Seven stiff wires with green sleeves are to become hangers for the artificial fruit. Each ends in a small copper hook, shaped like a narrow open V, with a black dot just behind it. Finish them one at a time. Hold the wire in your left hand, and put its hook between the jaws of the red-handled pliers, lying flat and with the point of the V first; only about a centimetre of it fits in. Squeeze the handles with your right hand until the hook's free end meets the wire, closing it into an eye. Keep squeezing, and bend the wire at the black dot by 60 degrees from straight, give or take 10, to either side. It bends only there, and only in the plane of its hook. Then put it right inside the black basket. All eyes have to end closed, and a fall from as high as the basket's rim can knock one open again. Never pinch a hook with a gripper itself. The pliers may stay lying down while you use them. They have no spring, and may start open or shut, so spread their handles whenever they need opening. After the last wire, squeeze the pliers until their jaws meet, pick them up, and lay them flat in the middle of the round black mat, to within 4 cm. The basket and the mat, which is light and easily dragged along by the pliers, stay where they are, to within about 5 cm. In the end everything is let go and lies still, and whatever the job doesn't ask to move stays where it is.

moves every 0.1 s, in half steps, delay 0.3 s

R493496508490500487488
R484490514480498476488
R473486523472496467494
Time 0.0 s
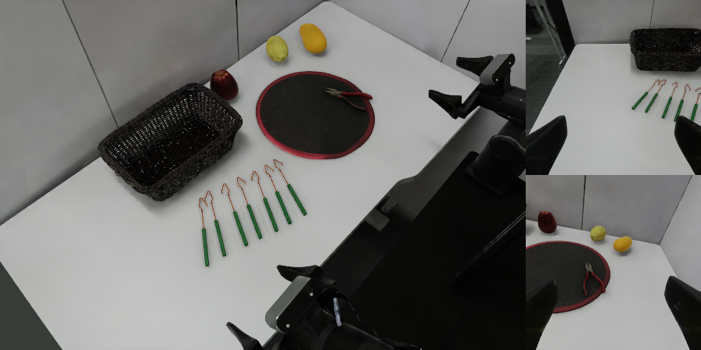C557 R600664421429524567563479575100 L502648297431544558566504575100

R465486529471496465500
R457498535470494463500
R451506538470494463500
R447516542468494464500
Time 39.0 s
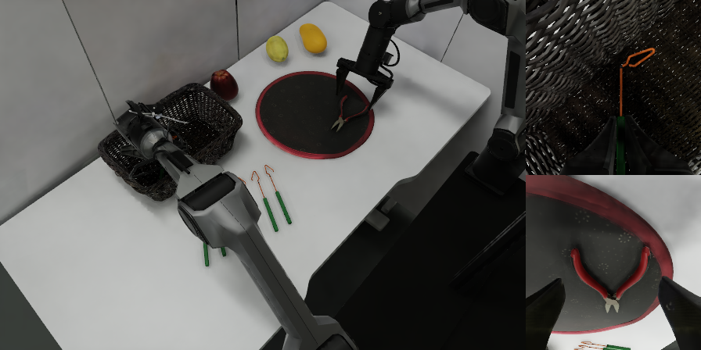C557 R560702437478593472582502442087 L446704395500594535600498505007

R498518501500502500500 L500496500500500500510
R500524500 L503470497500500500507
R500528500 L505444496
R499528498 L512420488
R499526498 L517404485503500501500
R498520496 L526404475505500502500
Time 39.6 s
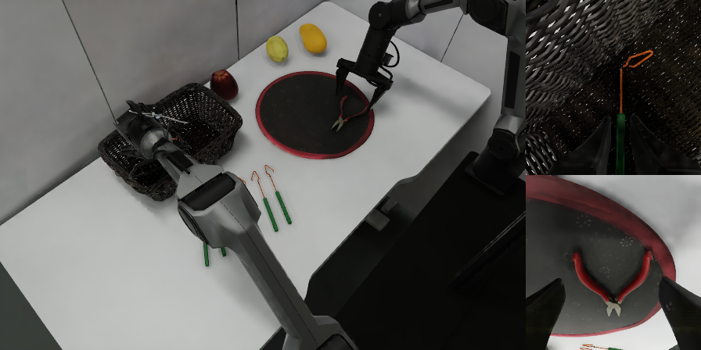C557 R560704438477594473581503442087 L446704395500594535600498506017

R498516496 L535416466507500501500
R498512496 L547434459506500499500
R498510496 L553444458509500500500
R500510496 L562454463509498500500
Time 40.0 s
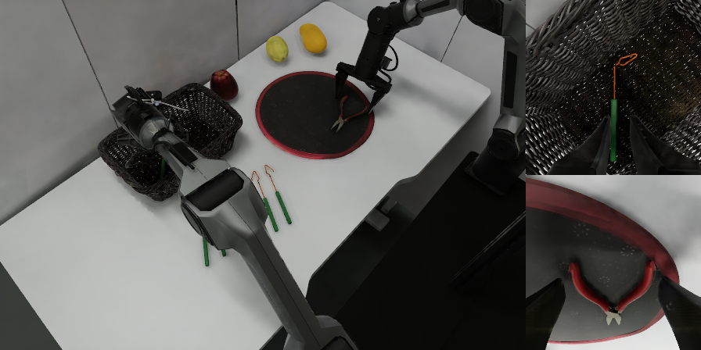C557 R560707438478594473581503442087 L449691392499593535600499506017

R500508496 L571464467507498501500
R500506496 L578474473505496502500
R499504498 L581482476503494501500
L580490477501492502500
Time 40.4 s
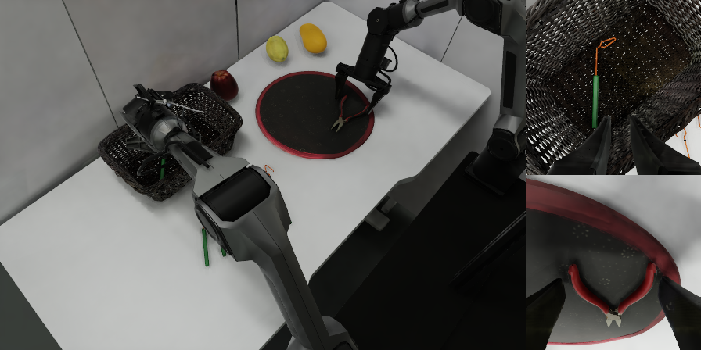C557 R560707438478594473581503442087 L458683384499593537600499507017

L578494477498490501500
L577498480498488501500
L578502482498488501500
L578504484498488501500
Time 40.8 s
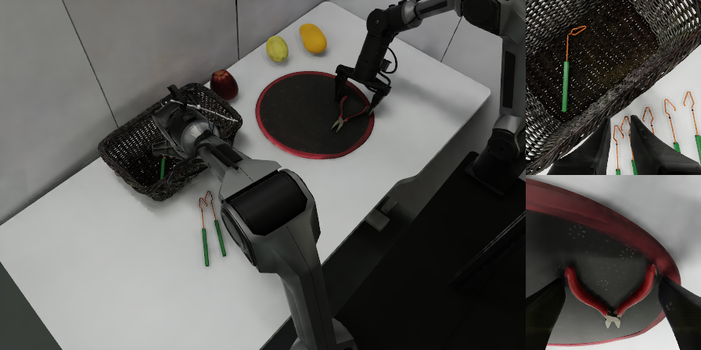C557 R560708437478593472581502442087 L470681380498593537600499509017

L577508486500488500500
L577510491501488502500
L576514493501488502500
L575516496501488502500
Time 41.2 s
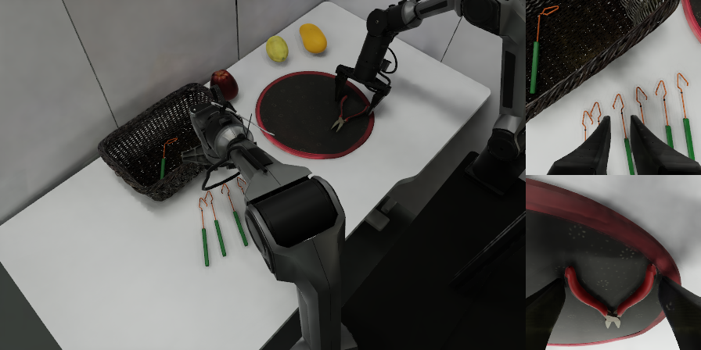C557 R560708437478593472581502442087 L485683376496594534599499516017

L576520498501486502500
L573524501503486501500
L572528502503486501500
L563534504503488501500
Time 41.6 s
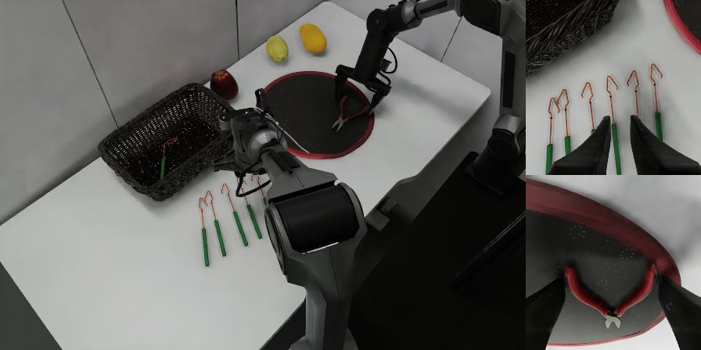C557 R560708438478593472581502442087 L499686375493594533598500522017

L556542503503490501500
L534554502503492501500
L516558501
L503542501
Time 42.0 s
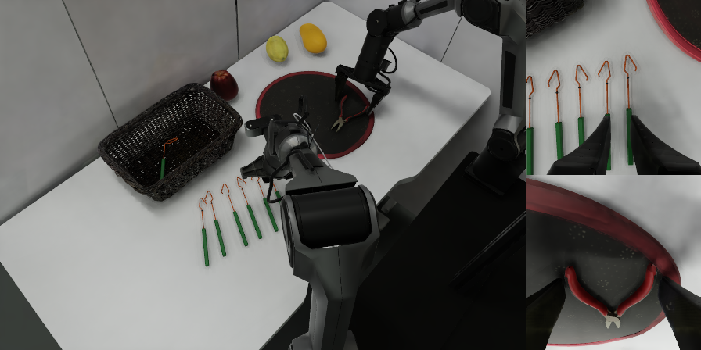C557 R560708438478593472581502442087 L511691375490594533596500528017

L501536502
L501534502
L500532500
L499530498
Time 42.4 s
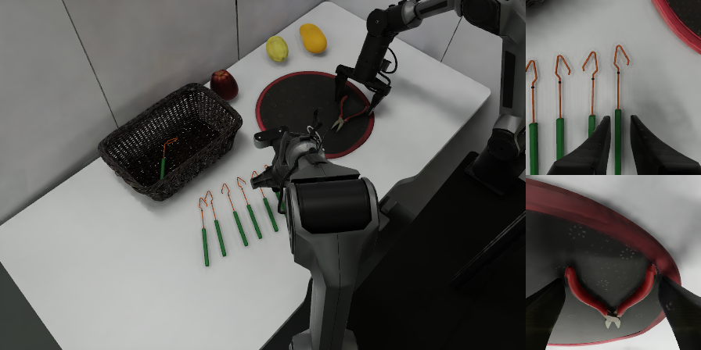C557 R560708438478593472581502442087 L514699375489594533595500531017

L499524498
L500522500
L500520500
L499520498
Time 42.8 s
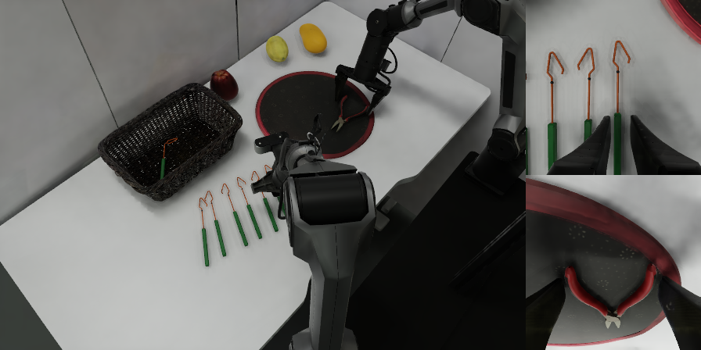C557 R560708438478593472581502442087 L514704375489594534595500531017

L499520498
L499518498
L499512498
L499506498
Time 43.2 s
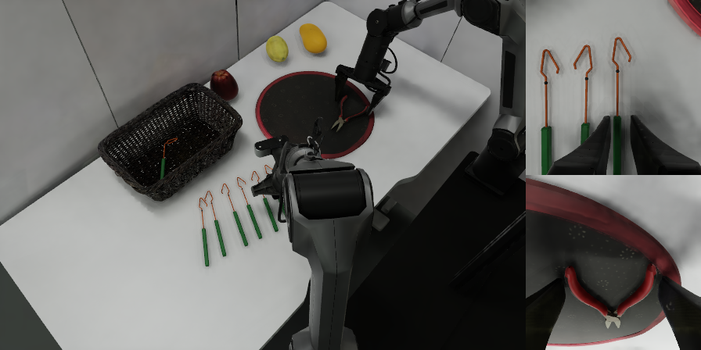C557 R560708438478593472581502442087 L514706375489593534595500531017

L499504498
L499504498
L499504498
hold
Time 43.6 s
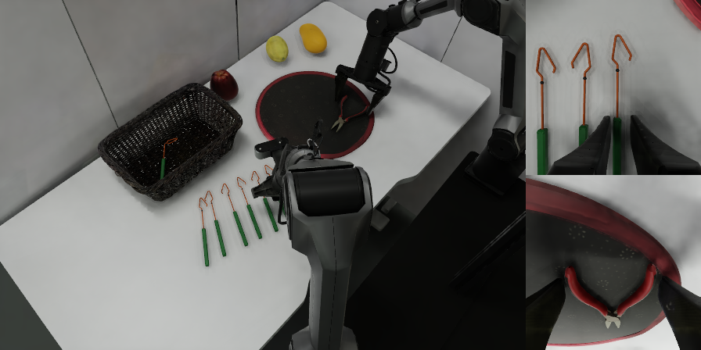C557 R560708438478593472581502442087 L514708375489593534595500531017

hold
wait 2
L498500501500500500484
L498500501500500500484
L500500500500500500494
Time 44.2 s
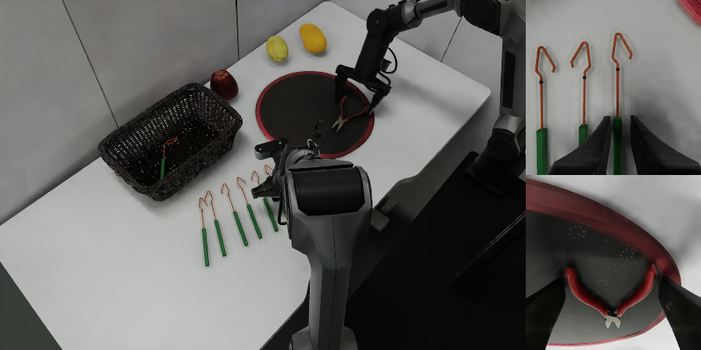C557 R560708438478593472581502442087 L514709375489594533595500531017

L500500500498500501494
L498500501500500500494
L498486501
L500472500
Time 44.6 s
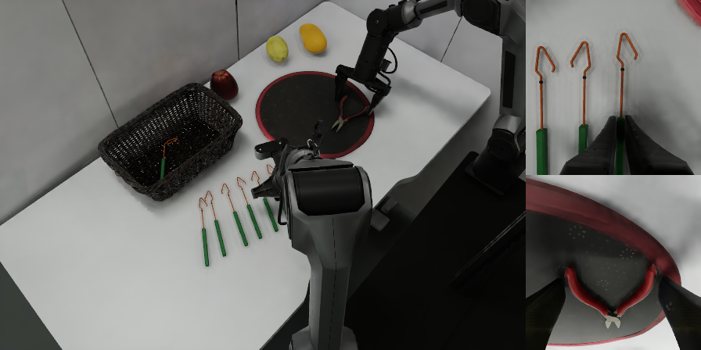C557 R560708438478593472581502442087 L514709375489594533595500531007

L505460506498514501494
L511448515500526500494
L518456525502540499494
L521466526502544499494
L523478527502546499494
L522484525502548499494
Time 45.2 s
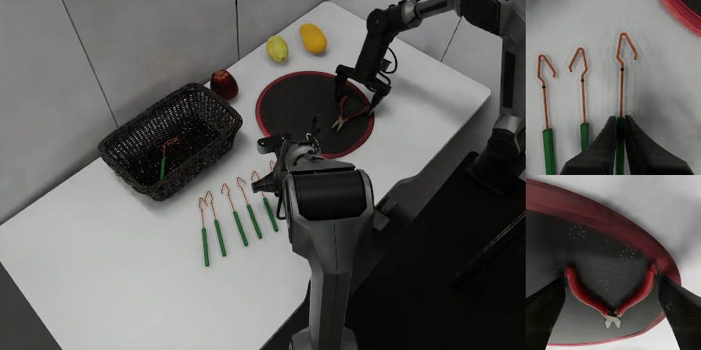C557 R560708438478593472581502442087 L515705376491594533598501522007

L522492525501548497494
L524498524499548498494
L525498526499548498494
L525498526499548498494
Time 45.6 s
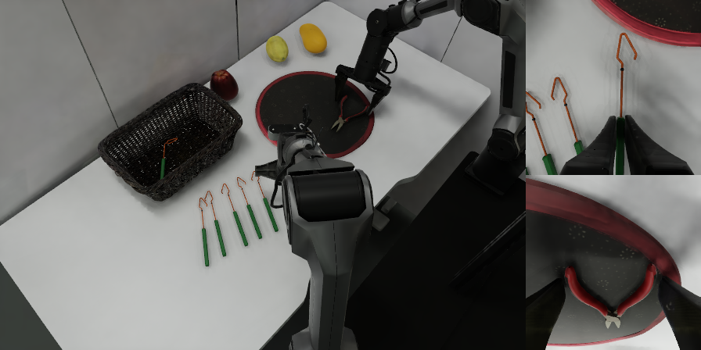C557 R560708438478593472581502442087 L519702380501594535600501496007

L528500527499548498494
L528500527499548498494
L532502531499548498494
L536504536501548497494
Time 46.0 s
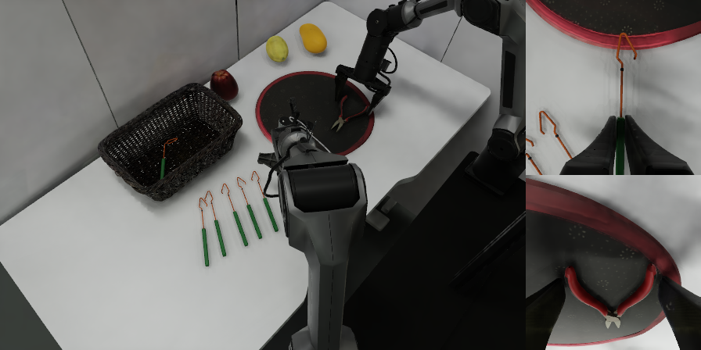C557 R560708438478593472581502442087 L522703383510594533595500470007

L541510545501534497494
L547516549501522497494
L548510551498510496494
L543504546
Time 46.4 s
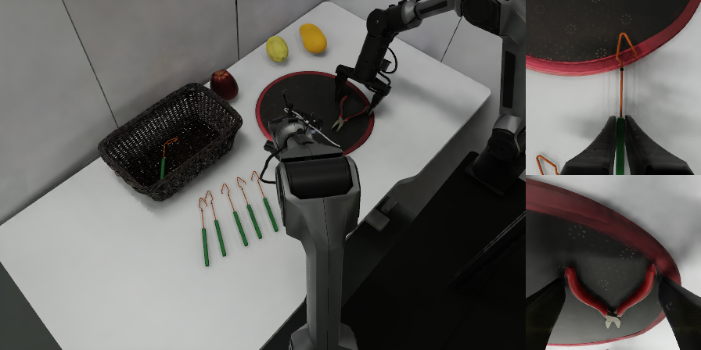C557 R560708438478593472581502442087 L525704388518594530586500449007

L532496531
L525494526
L522494523
L522492523
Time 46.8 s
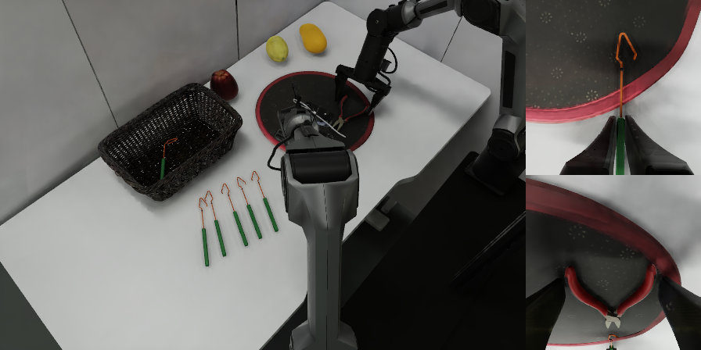C557 R560708438478593472581502442087 L532707397521594528580500440007

L520494519
L518494516
L517494514
L514494511
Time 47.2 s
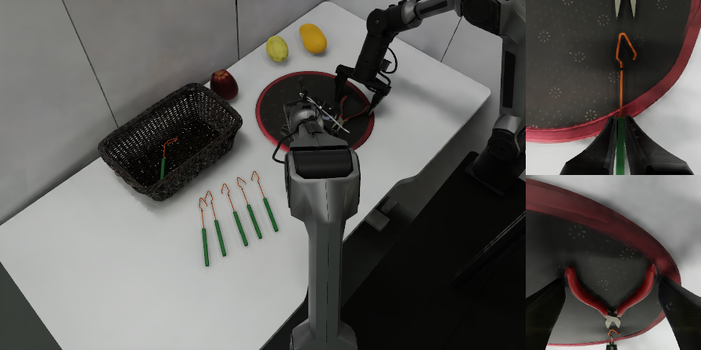C557 R560708438478593472581502442087 L535707400522594528580499440007

L514494511
L515494513
L513494509
L511494504
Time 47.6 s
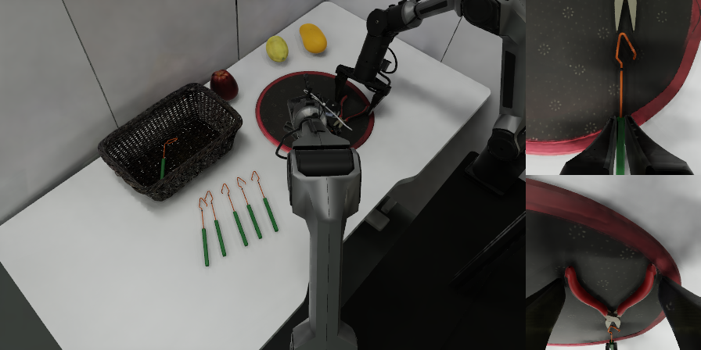C557 R560708438478593472581502442087 L537707403522594528580499441007

L509494500
L506494499
L506494499
L506494499
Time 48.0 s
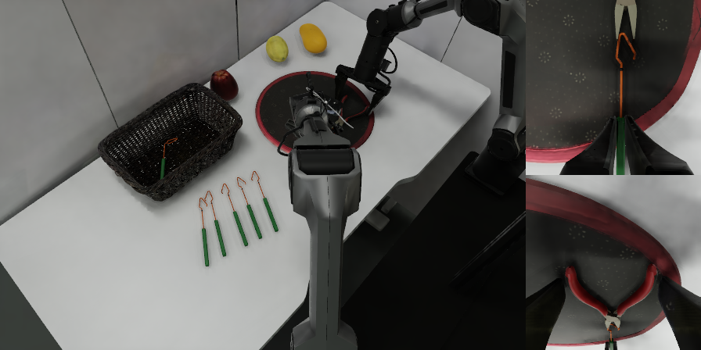C557 R560708438478593472581502442087 L538708404522594528580499441007

L506494499
L504496500
L503496501
hold
hold
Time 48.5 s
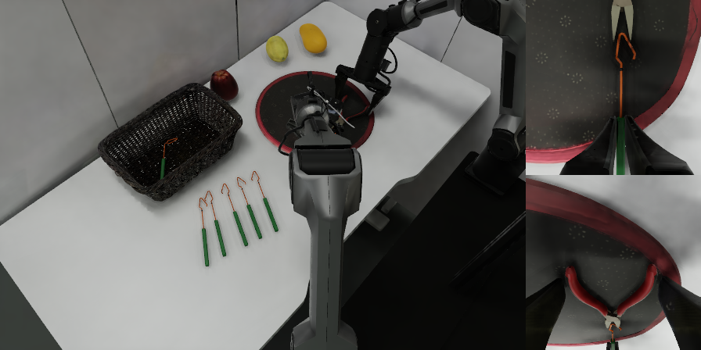C557 R560708438478593472581502442087 L538707404522594527580498440007

R500500500500500500460
R500500500500500500460
R500500500500500500474
R502500499500500500486
R502500499500500500487
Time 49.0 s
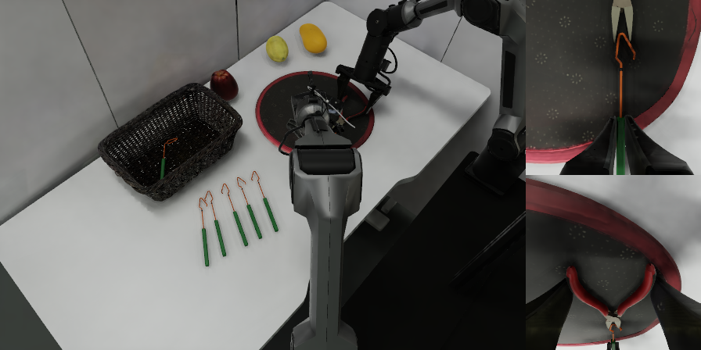C557 R560708438477593472581502442067 L539707404522594527580498440007

R500500500500500500487
L503498501503490501495
L507498497503480501495
L513498494503466501495
L515498493502456499495
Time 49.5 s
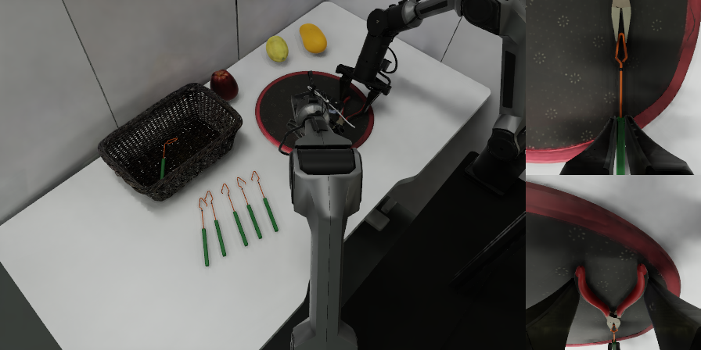C557 R560708438477593472581502442061 L539707404522594526580498440007

L517498494502452499495
L517498494502450499495
L518498496503448501495
L519498498503448501495
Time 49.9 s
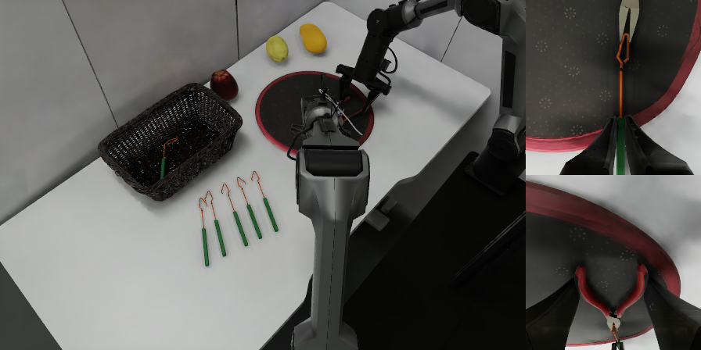C557 R560708438477593473582503442061 L540707403517594529588499452007

L519498498503448501494
L520498500503450501495
L518498501503450501494
L517498503503450501494
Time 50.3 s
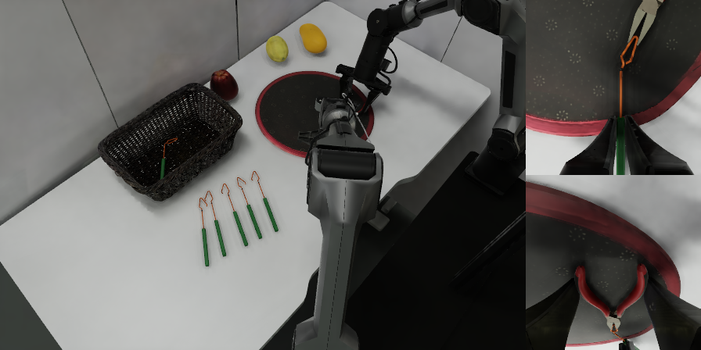C557 R560708438477593473581503442061 L544707402506594533599499483007

L511498504501464502495
L509498505500468500494
L509498505500468500495
L509498505501470502495
